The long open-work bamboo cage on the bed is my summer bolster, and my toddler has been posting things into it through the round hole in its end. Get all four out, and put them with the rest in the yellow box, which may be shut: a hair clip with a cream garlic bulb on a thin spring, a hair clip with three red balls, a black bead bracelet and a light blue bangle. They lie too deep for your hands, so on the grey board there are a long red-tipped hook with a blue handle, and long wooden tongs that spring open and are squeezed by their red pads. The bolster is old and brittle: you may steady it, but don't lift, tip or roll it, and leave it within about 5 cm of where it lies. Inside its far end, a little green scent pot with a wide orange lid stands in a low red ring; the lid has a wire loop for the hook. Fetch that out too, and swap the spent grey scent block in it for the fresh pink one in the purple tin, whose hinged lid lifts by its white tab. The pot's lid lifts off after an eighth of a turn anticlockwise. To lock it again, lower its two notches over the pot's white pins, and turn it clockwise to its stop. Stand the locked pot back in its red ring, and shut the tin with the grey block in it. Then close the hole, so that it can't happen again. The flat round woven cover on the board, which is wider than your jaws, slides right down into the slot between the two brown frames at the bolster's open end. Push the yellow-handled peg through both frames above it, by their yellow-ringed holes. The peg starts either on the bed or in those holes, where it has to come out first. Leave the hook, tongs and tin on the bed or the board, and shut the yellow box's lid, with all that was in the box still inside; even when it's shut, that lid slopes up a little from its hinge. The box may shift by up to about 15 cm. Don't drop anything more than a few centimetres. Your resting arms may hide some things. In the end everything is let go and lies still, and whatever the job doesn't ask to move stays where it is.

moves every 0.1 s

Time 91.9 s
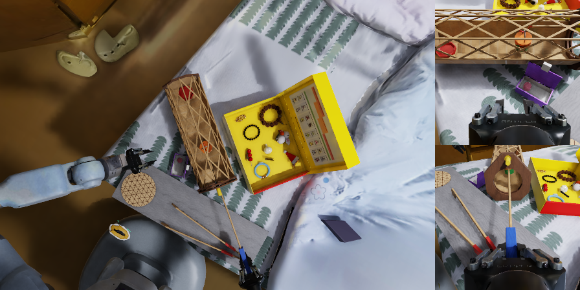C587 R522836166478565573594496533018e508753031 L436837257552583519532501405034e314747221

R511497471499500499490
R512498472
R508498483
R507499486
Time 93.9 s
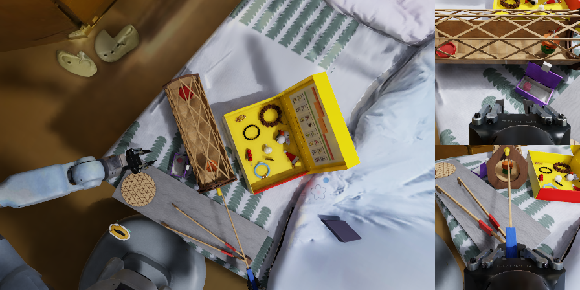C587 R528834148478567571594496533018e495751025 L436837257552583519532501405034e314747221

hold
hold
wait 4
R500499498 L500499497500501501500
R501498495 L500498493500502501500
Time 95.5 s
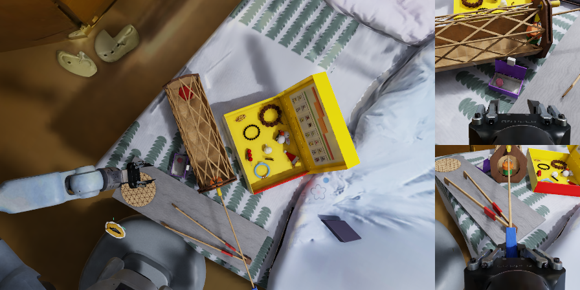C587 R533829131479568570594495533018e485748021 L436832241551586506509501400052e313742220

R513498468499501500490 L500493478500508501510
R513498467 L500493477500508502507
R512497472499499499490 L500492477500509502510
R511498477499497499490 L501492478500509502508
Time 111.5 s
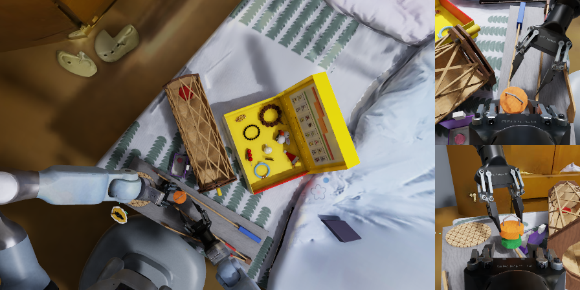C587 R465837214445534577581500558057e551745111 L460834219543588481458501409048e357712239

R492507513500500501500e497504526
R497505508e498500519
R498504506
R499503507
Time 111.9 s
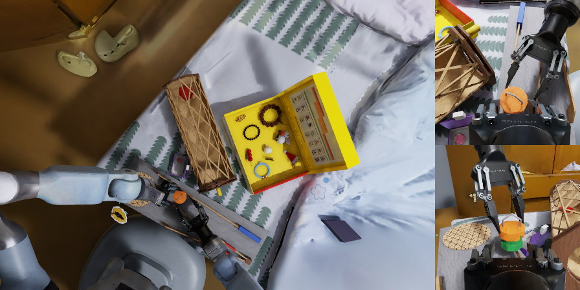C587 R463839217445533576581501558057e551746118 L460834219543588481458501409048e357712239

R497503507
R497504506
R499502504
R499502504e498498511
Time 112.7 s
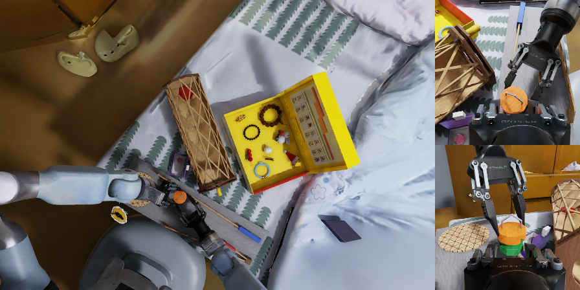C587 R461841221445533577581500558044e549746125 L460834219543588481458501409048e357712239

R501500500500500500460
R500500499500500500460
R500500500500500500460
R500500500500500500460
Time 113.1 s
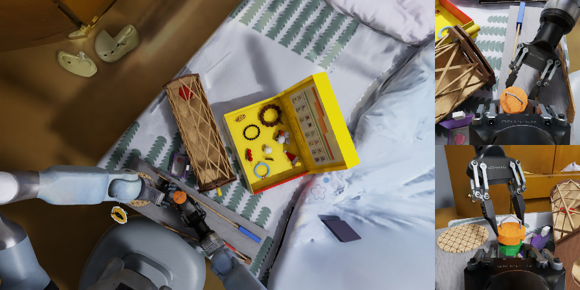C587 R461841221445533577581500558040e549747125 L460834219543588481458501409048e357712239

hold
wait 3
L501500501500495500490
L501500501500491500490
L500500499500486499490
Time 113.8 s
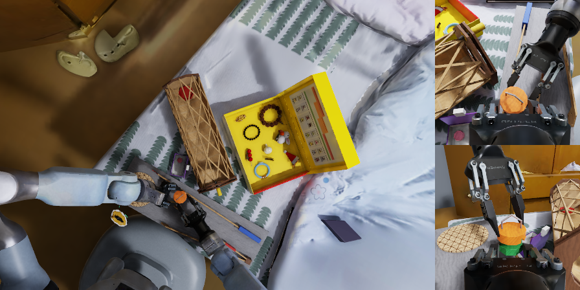C587 R461841221445533577582500558040e549747125 L460834219545588485467501406048e356713239

L500500499500483499490
L500500498500482500490
L500500498500482500490
L500499499500483500490
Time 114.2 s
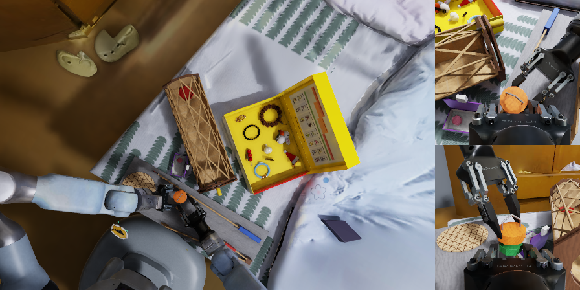C587 R461841221445533577582500558040e549747125 L460835219547588498493501400048e354716240

L500499499500483500490e504504502
L500499499500482499490e507505503
L500500499501482499490
L501500498500483500490
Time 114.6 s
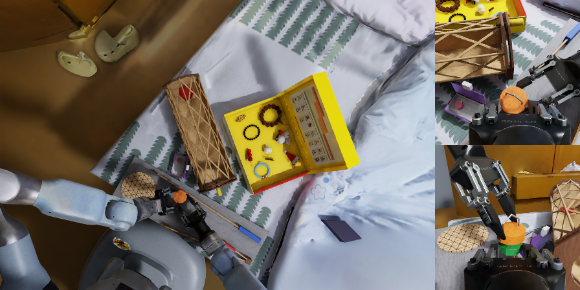C587 R461841221445533577582500558040e549747125 L460834218547588510519501402048e356719241

L501500498500483500490
L501500499500487500490
L501500499500491500490
L501495499500495499490e500506501
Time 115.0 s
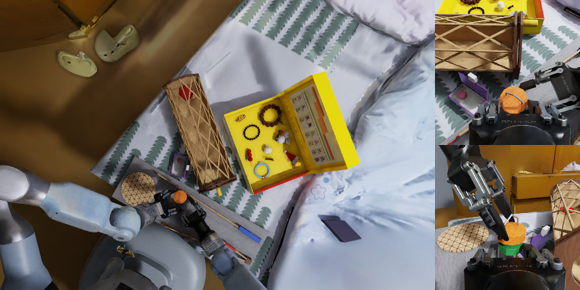C587 R461841221445533577581500558040e549747125 L460834217544588518535502407048e360721242

L501491499e495503500
L501487499
L502484500
L502483500
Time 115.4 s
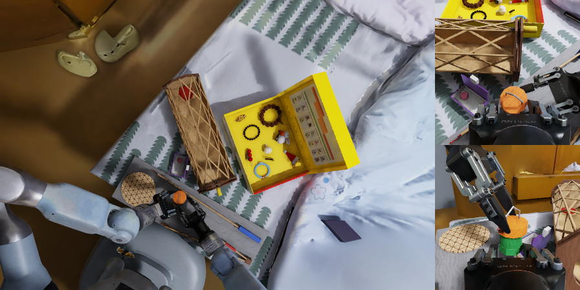C587 R460841221445533577581500559040e549747125 L460830217544588519536501407048e358721242

R502501501 L501485500
R503501501 L499492499
R502501501 L499497499
R502501501 L499500499
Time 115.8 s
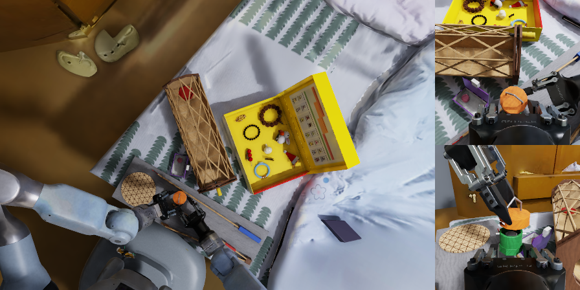C587 R460841221445533577581500558040e549747125 L461827217545587519536501407048e355719241

R502501501
R502501501
R502500501
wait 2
L489500502500503501490
L478500505500506501490
L468503508500507500490
L464506508499508500490
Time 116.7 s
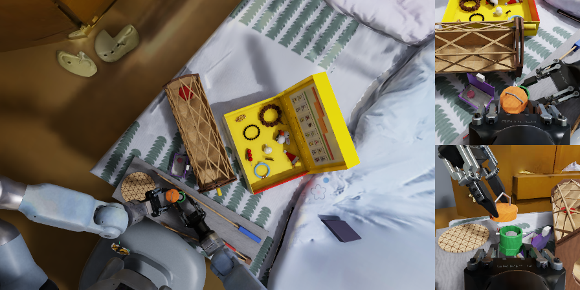C587 R461841221445533577581500558040e549747125 L454827220546587516529502404048e346719238

L466508506499507501490
L477519505499504501490
L485530502
L489531501499501501490
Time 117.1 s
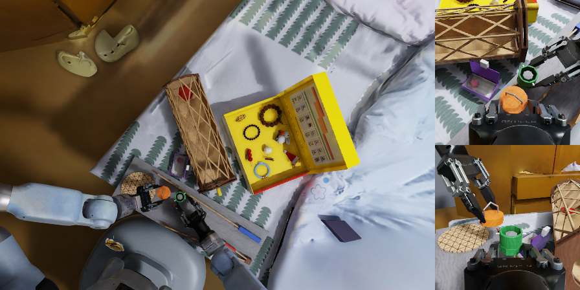C587 R461841221445533577581500558040e549747125 L444833222547588512522502402048e334722234

L493533499
L497537499
L496542498
L496528499
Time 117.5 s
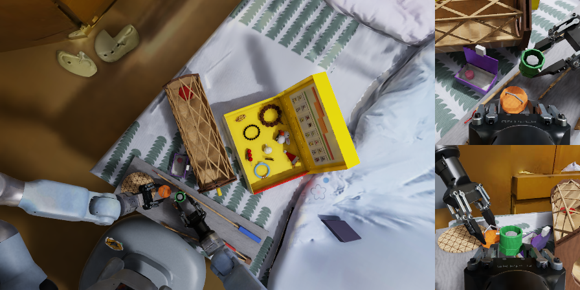C587 R461841221445533577581500558040e549747125 L443847222547588511521501402048e339728237

L497521499
L499520500e504515503
L498518499e503514502
L499512499
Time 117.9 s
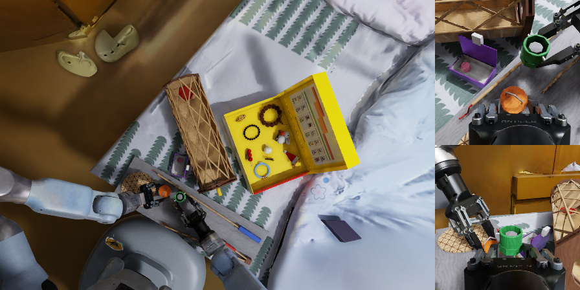C587 R461841221445533577581500558040e549747125 L442854222546588511521501402048e341732238

L501505500500500500518
L500502500500500500518
L499501500500500500517
L499501500500500500507
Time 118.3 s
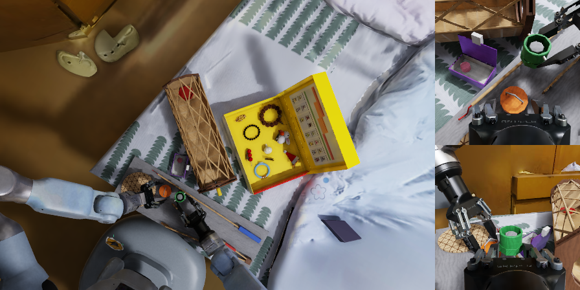C587 R461841221445533577581500558040e549747125 L443855222546588511521501402063e342733239

hold
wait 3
L499491499
L500480500
L502460499
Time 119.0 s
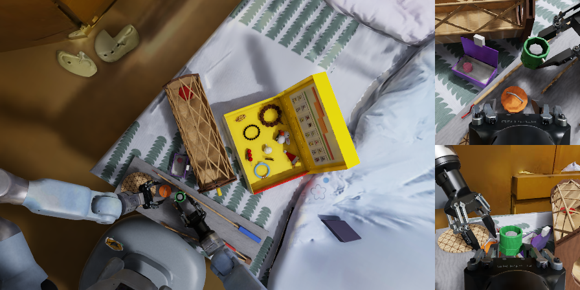C587 R461841221445533577581500558040e549747125 L442852222545588511521501402064e340731238

L503446500
L509443499501503501500e483477488
L512448498501506503500e498473494
L517462498501508505491
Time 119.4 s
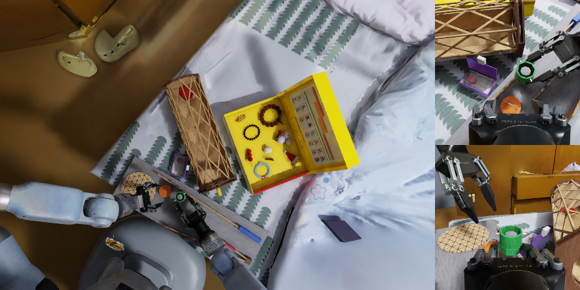C587 R461841221445533577581500558040e549747125 L444831221542591508517501401064e336720234

L517476499501509506491
L519487499500511508482
L520491499500512510486e556459505
L523492499501512511479e564454502
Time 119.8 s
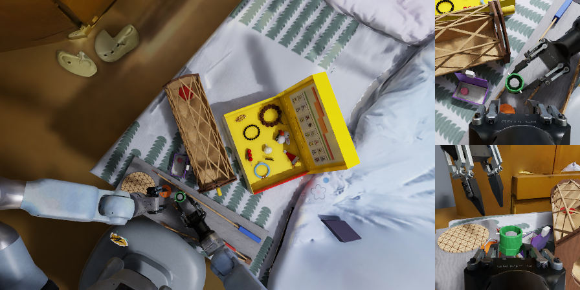C587 R461841221445533577581500558040e549747125 L450826219531595501501501400046e352709237

L519494502502511511485
L514496502501508508490
L513497501501506505487e537476492
L511498500501506505488e537473489
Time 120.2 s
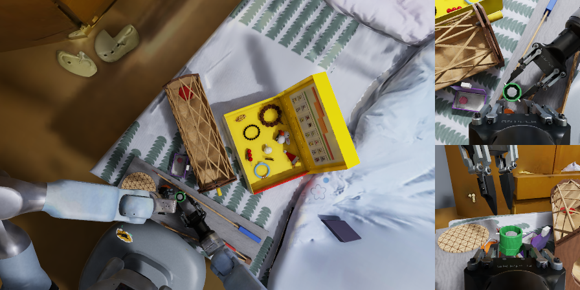C587 R461841221445533577581500558040e549747125 L456825218520598498489501401030e369699235

L508498502501505505491
L508499502500504505500
L506499501500503503500e526481487
L504502502e524480486
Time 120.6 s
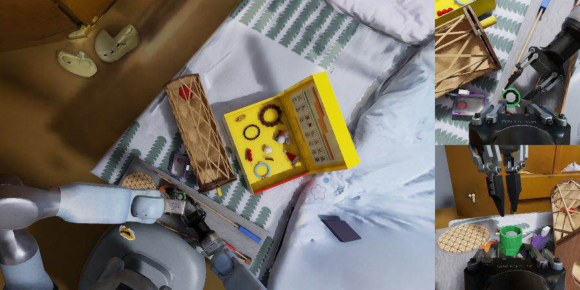C587 R461841221445533577581500558040e549747125 L459825218515599497483500401026e380693232

L500505503501501501500
L499506501
L500503500e512491492
Le511491492
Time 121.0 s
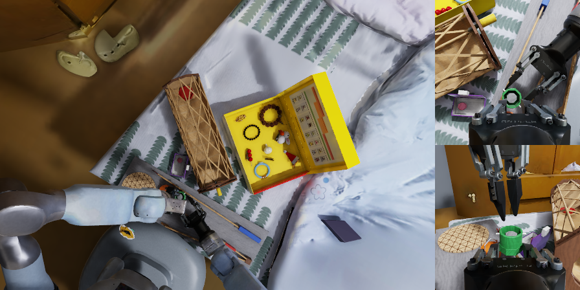C587 R461841221445533577581500558040e549747125 L459826218514599497482500402026e384690229

L499499502
hold
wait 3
L500505500
L501509500
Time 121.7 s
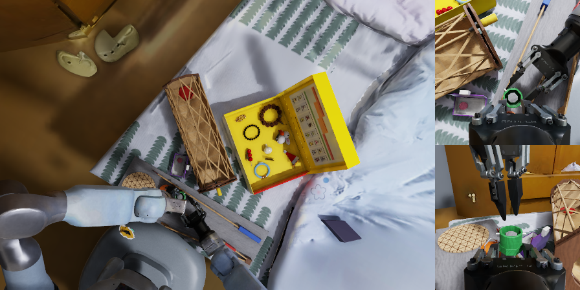C587 R461841221445533577581500558040e549747125 L459827219514599497482500402026e386688228

L501514500e519498495
L501517500500501500500e521499495
L499515502
L499513501
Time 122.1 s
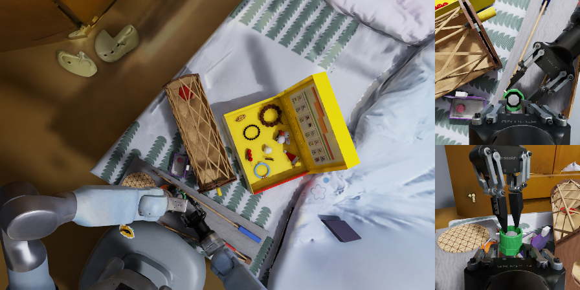C587 R461841221445533577581500558040e549747125 L460832219514599497482500402026e391689227

L499511500
L499511500
L500507500
L500504500
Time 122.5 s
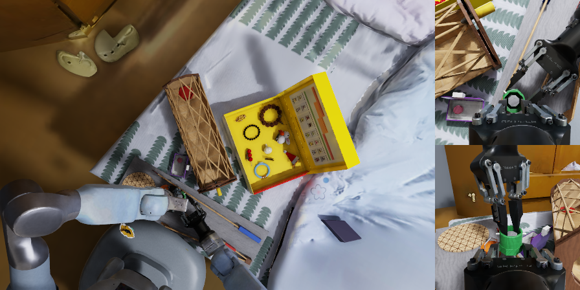C587 R461841221445533577581500558040e549747125 L460835218514599497482500402025e393691228

L499502501
L499502501
L499502501501500501475
L499502501501500501475
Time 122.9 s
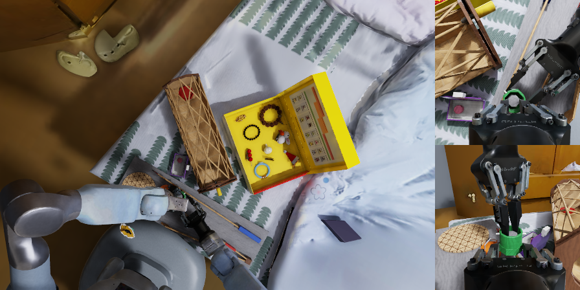C587 R461841221445533577581500558040e549747125 L460836219514599498482500402019e393691228

L499501500500500500481
L499501500500500500481
L499501500500500500481
L500500500
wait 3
L500495500
L500489500
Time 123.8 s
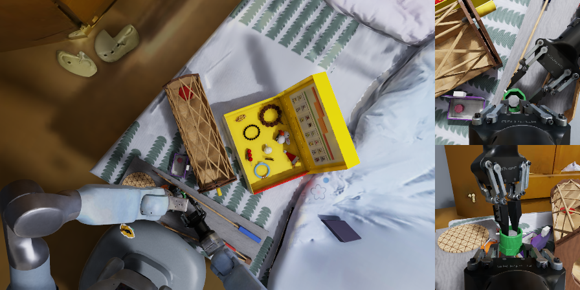C587 R461841221445533577581500558040e549747125 L459835219514599498482500402019e393690228

L501482500
L501478499
L501480499
L501483499e498484488
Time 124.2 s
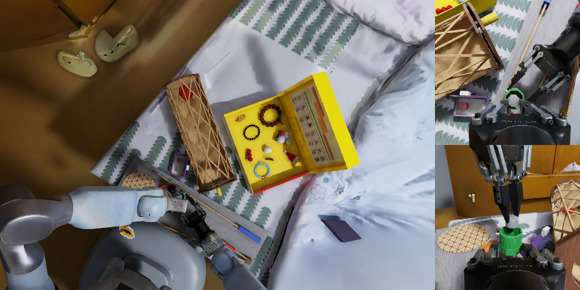C587 R461841221445533577581500558040e549747125 L460827219514599498482500402020e390686225

L500491498e501489491
L500497501
hold
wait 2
L498502509500500502490
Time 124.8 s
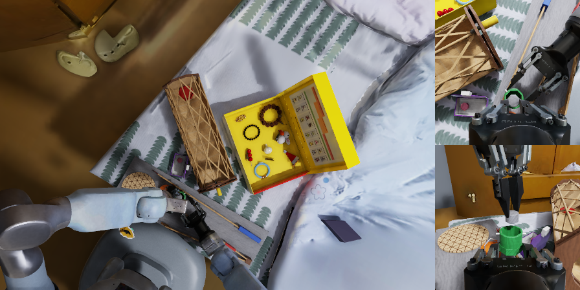C587 R461841221445533577581500558040e549747125 L459826219513599498482500402020e390684224

L496504520501501503490
L494506532502501504490
L493508535501501506490
L494508537502501506490e515505499
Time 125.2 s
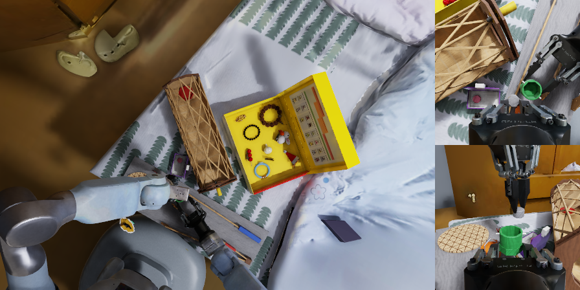C587 R461841221445533577581500558040e549747125 L457828231507600499479500402020e393686225

L496515535502501504490e518509502
L495522531502501504490
L494521522501500504490
L498526513
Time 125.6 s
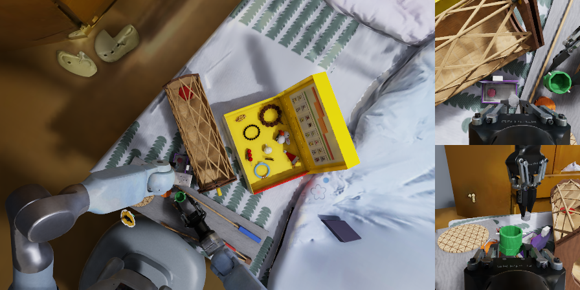C587 R461841221445533577581500558040e549747125 L456835241502600501478501402020e399691226

L499533510
L497537507
L498536506
L499537504e503533516
